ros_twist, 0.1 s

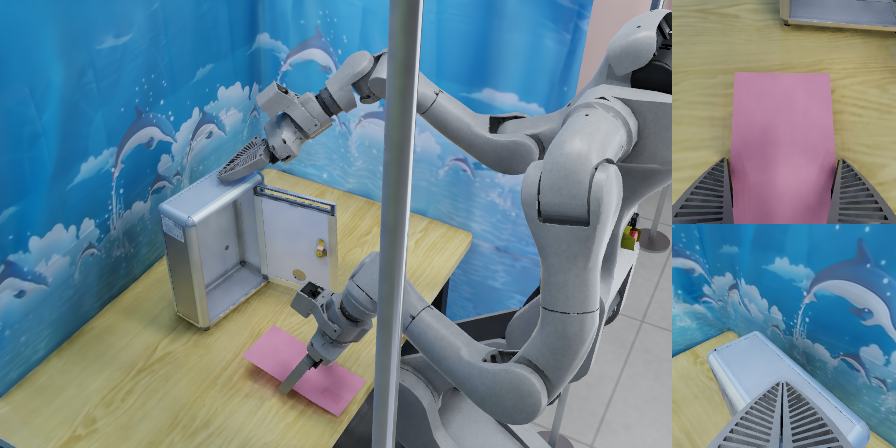R 690 115 302, 60 58 -55, 70 -71 1, 0. L 426 245 25, 47 -1 -88, 0 -100 1, 111. Camera -222 1163 1206, 42 -68 -60, -85 -53 0

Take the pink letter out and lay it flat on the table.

right_twist: {linear: {x: 0.000, y: 0.000, z: 0.000}, angular: {x: 0.00, y: 0.00, z: 0.00}}
right_gripper: {position: 0.000}
left_twist: {linear: {x: 0.000, y: 0.000, z: 0.000}, angular: {x: 0.00, y: 0.00, z: 0.00}}
left_gripper: {position: 0.120}
